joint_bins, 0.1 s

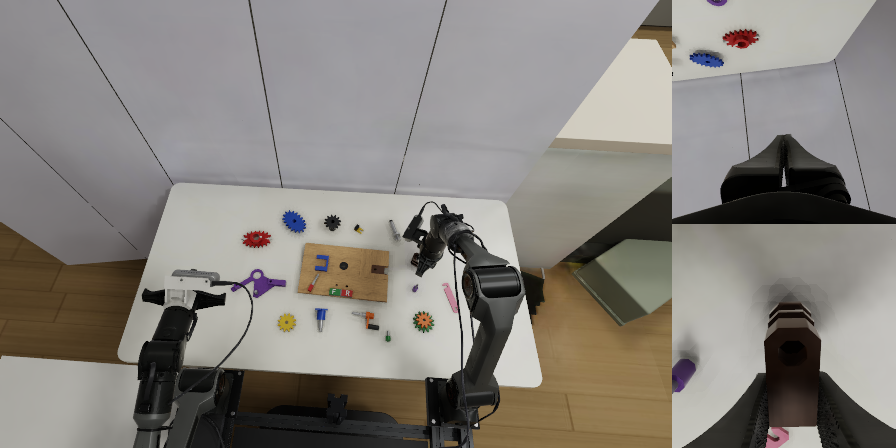R joints 10 115 -74 -3 52 -52, 368 -262 54, -2 -1 -100, 86 -50 -1, 24. L joints 2 28 -33 10 38 0, 210 326 293, 87 10 -48, -3 99 16, 0. Camera -95 6 1091, 49 0 -87, 3 -100 1

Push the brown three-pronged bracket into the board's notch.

130 128 129 128 128 124 0 118 137 127 147 122 110 0
